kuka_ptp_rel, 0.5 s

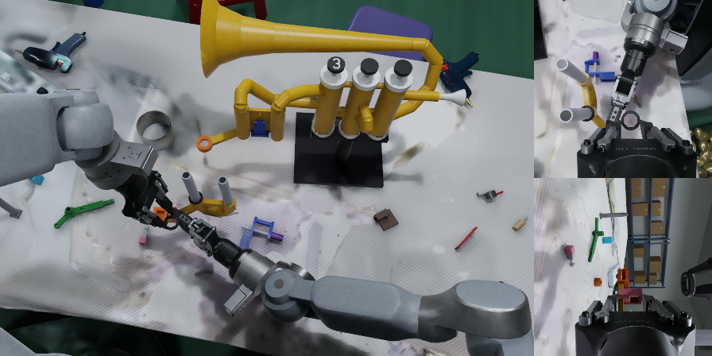R joints -19 83 -78 81 -31 -21 22, 382 320 126, 42 91 -9, 6 7 100, 35. L joints 98 45 -24 -110 -56 -4 45, 345 306 209, -7 -30 -95, -99 9 5, 29. Camera 95 58 1046, 41 9 -91, 21 -98 0

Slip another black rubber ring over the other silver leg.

R: PTP_REL {A1 -0.90, A2 -0.28, A3 1.11, A4 0.00, A5 -1.01, A6 0.37, A7 -0.63}
R: GRIP(0.0)
L: PTP_REL {A1 2.29, A2 3.75, A3 -9.62, A4 4.53, A5 -9.48, A6 7.48, A7 4.78}
L: GRIP(0.0)
